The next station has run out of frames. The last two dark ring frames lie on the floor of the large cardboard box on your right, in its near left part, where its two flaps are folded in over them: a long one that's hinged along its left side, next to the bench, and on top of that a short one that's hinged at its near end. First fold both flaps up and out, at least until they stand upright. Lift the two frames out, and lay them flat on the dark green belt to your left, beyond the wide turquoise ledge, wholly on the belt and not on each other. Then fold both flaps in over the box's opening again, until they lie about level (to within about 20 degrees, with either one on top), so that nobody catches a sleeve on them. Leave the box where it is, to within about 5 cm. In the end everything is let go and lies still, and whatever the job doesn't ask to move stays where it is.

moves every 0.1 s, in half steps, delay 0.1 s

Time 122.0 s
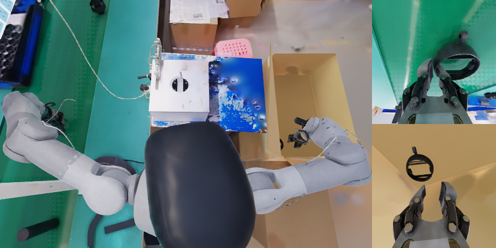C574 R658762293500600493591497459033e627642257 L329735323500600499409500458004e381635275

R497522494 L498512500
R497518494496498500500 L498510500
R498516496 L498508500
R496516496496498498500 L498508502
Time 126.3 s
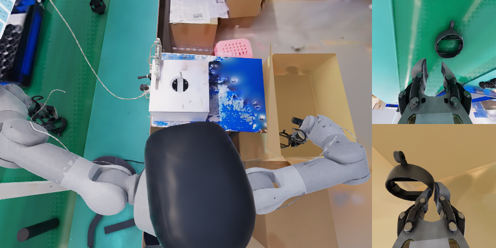C574 R657762293503599489593493464004e627643258 L328717323500600500409500459033e382625271

R498502496 L498502496
R498502496
hold
hold
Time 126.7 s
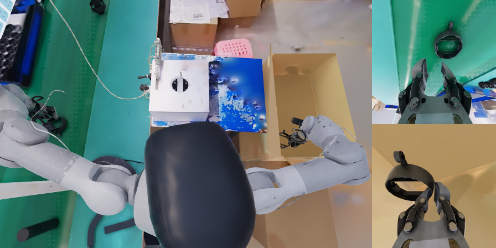C574 R657762292503599489593493464004e627642257 L328717323500600500409500459033e382624271

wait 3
R505472506508506505497 L519486510500498500500
R511442513513512507497 L537472519502496498500
R516426519517514507497 L546462528504496496500
R513448515512508505497 L529476514
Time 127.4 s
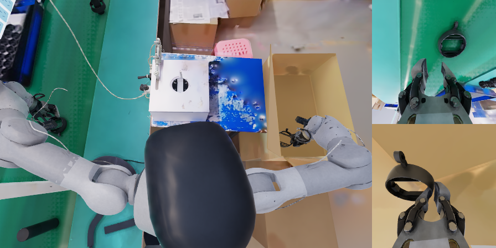C574 R658756294498600494591500458004e627639254 L333714325501600500410501457033e384621271

R515450511512508503497 L529476514502498498500
R515438513515512507497 L537472517504496498500
R518424520517514507497 L546464524504496498500
R517448513512510503497 L531476515
